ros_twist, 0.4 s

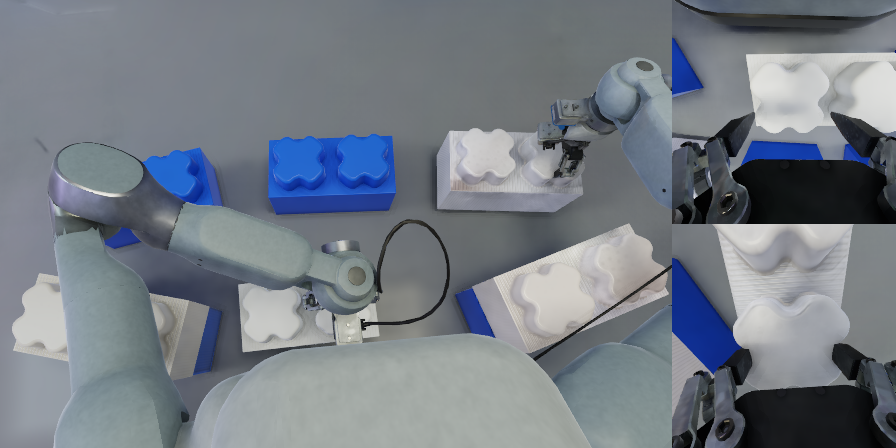R 472 -511 206, 0 -1 -100, 99 -13 0, 90. L 193 1 229, 0 1 -100, -2 100 1, 100. Camera 109 18 1205, 25 -2 -97, -9 -100 0

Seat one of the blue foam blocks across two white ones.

right_twist: {linear: {x: -0.091, y: 0.173, z: 0.158}, angular: {x: -0.01, y: 0.01, z: 0.99}}
right_gripper: {position: 0.060}
left_twist: {linear: {x: 0.212, y: 0.042, z: 0.009}, angular: {x: 0.00, y: 0.02, z: -0.07}}
left_gripper: {position: 0.101}
